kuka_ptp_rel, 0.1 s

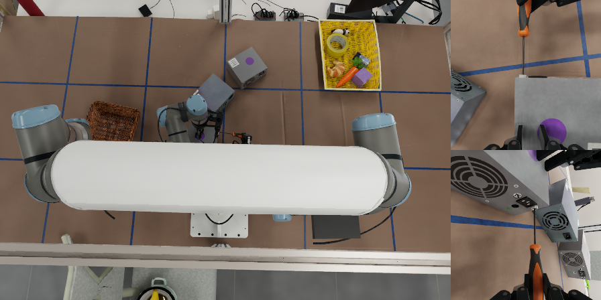R joints -2 -70 101 -64 34 -4, 319 -104 67, 80 15 -58, 59 -9 80, 23. L joints -24 -127 -103 -84 -106 26, 345 93 99, 0 0 -100, -99 16 0, 27. Camera -147 -9 1627, 25 -1 -97, 1 -100 1

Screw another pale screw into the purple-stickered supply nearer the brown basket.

R: PTP_REL {A1 2.36, A2 -0.08, A3 1.87, A4 -1.08, A5 7.62, A6 0.28}
R: GRIP(0.3)
L: PTP_REL {A1 -0.04, A2 0.06, A3 -0.03, A4 -0.02, A5 -0.03, A6 0.03}
L: GRIP(26.9)
